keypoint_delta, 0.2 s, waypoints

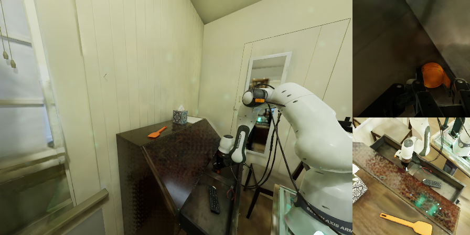R 388 615 763, -7 99 13, -94 -2 -34, 31. Camera 642, 1 19 98, 100 -4 0

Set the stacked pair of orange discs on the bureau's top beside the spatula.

R501488500472499491529500512
